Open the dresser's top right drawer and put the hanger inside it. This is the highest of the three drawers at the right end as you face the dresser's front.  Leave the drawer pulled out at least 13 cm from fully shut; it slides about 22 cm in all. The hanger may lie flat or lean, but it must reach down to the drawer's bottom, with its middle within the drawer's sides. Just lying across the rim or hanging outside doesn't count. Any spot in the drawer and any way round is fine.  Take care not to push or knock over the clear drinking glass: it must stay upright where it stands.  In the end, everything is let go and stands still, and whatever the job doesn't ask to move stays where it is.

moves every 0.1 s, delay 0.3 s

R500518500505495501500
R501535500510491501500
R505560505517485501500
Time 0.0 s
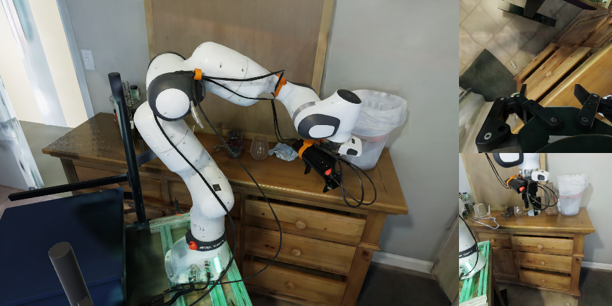C531 R572658459493598520448480583088e467555420

R509579511521482501500
R514589519522482501494
R518593523521482500494
R523593527518483498493
R528592529516483497500
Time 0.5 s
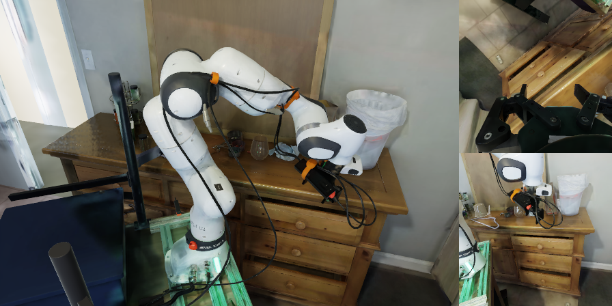C531 R572676462487591539436462567086e481555423

R531592533514484496500
R531592536514485496500
R527591541514486497500
R524589545515487497500
R519581543514489497494
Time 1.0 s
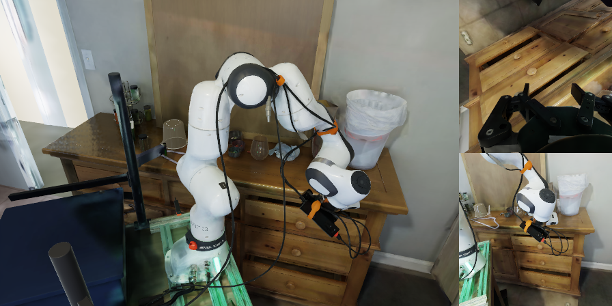C531 R578707474480580557425450544079e515562441

R516573541513491497494
R512556533511494497494
R509541528509496498500
R508522518506498498500
R508509511505499498500
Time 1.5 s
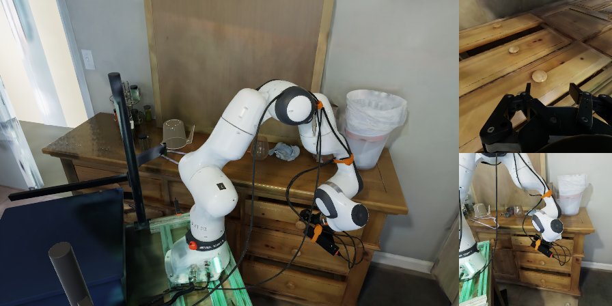C531 R581736489474572564420447527073e539582456

R507500506504500498500
R506496504504500498500
R504495503503500499500
R503496504503500499500
R502497503
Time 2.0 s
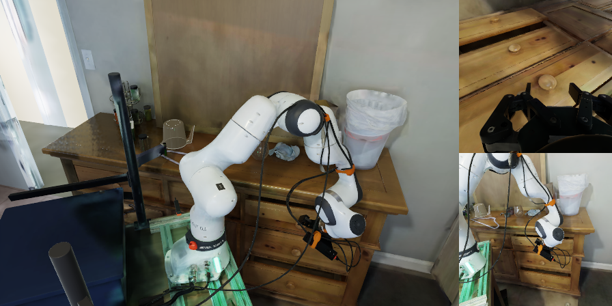C531 R582743492473570566419447524072e545590459

R501498502
hold
hold
hold
hold
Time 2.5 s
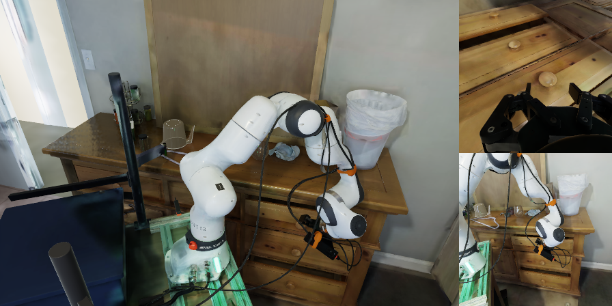C531 R583742493474569568418447522072e545591458

R497506508
R495512515
R492519522499500500495
R491526524498500500495
R492529521497500499494
R494530518497499499500
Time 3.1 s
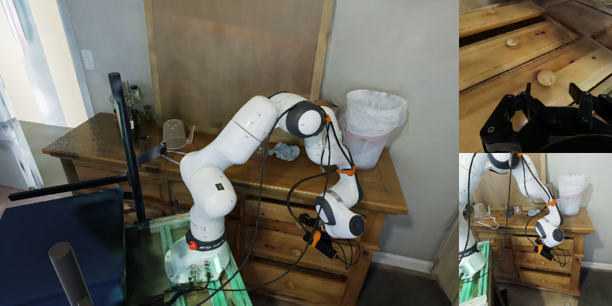C531 R582742497474567570419446521071e546592458

R496526513496499499500
R498522508496499499500
R500516503496500499460
R501512500496500498460
R502509498496500498460
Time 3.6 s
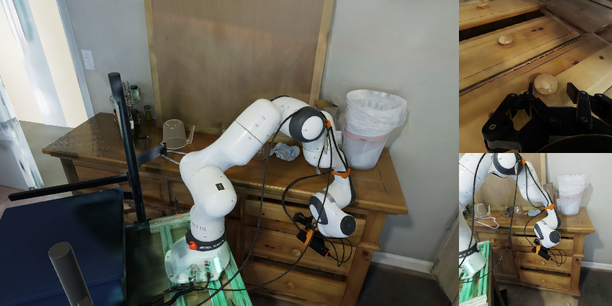C531 R578749505473566570419445521065e547596461

R499507499497499499460
R495506501498499500460
R495506501498499500460
R495506501498499500460
R495506501
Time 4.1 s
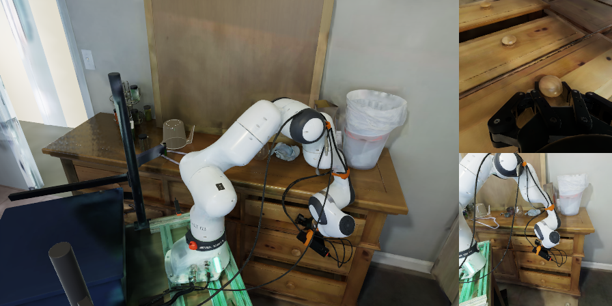C531 R580750505475568569418447523045e548597462

R495506501
R495506501
R495506501
R493506491
R490506481
R485506464
R480506447
R475506431
R472506421497498500490
R471506416496498500490
R471506416496498501490
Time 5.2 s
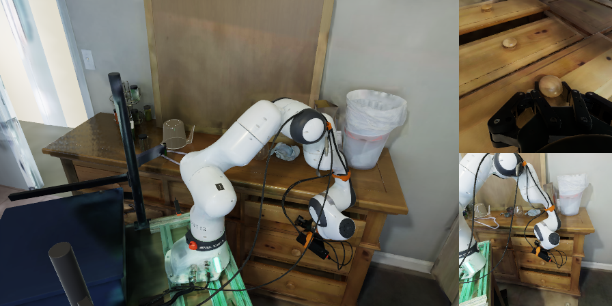C531 R578750499476567570418447522045e549597459

R471506418496497501490
R472506420496497501490
R473506426496497501490
R475506432496497501490
R479506445495497501490
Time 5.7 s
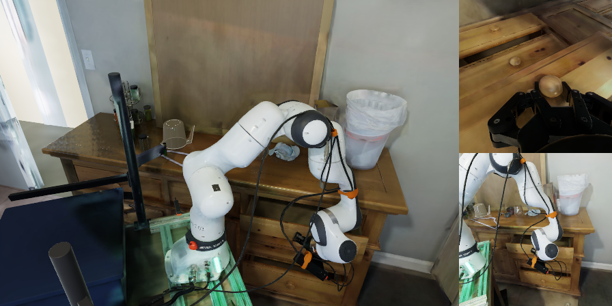C531 R572750474476566571418447522045e551595450

R481506455496497501490
R485506468496497501490
R488506478496497501490
R500500500500500500490
hold
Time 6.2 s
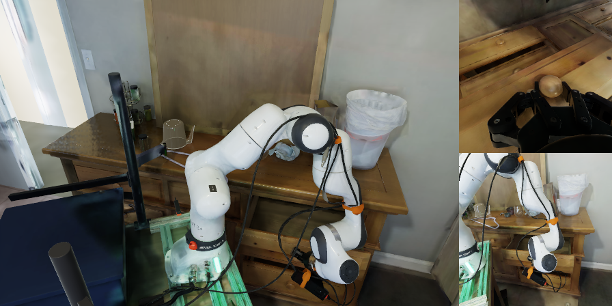C531 R568750460476566571418447522045e552595443

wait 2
R500499499500500500521
R501498498500500500521
R501484491497503503521
R501469485493506506514
R492445491486512514505
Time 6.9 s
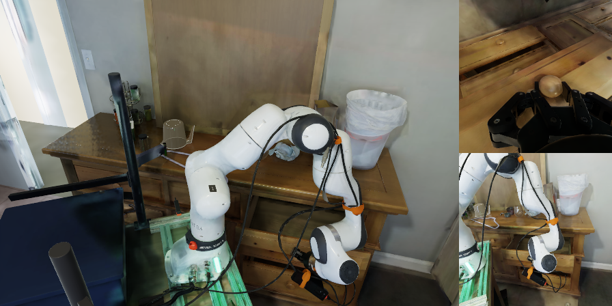C531 R568750460476566571418447522052e551593443

R482423499479517520500
R470412519474521523500
R462410535472522522500
R465431533479517516500
R461438538479518514500
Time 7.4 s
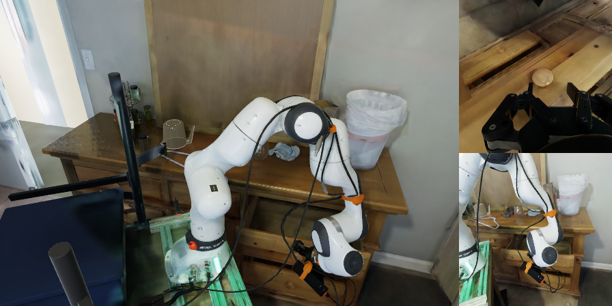C531 R567737458475572565433439542066e542582444

R460442539478521515500
R459444547475524515491
R459442559473525514491e415466463
R457444569473527511486e421473464
R454447575472528510493e430480468
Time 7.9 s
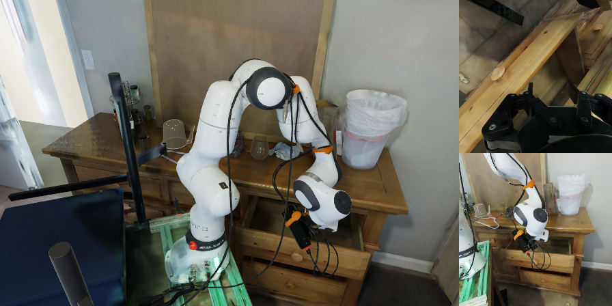C531 R556716474470582550458442570064e515562444

R449452577472530507488e439486473
R445457577471532505494e447490480
R437463573472534502489e452493484
R430467570472536500494e456495488
R420472561473537497491e456497486
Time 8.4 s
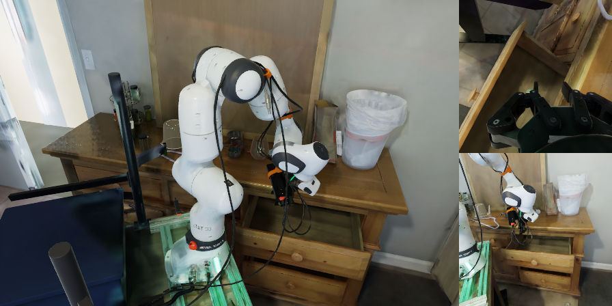C531 R544702496469588535482459589045e496555438

R412475553475538495500e456498486
R405479543477538492500e454500483
R400481534479539489500e454501482
R398486525482538487500e455502481
R397490518484538485500e457503482
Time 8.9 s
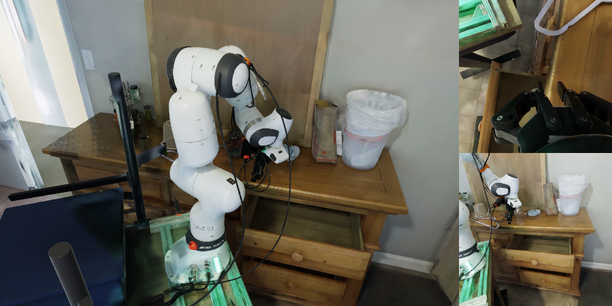C531 R518692520476596516516488598032e483553436

R405496510487535485500e464504487
R414502506490532485500e471504494
R437509503494524488500
R459513503497517491500
R484510504499511495500
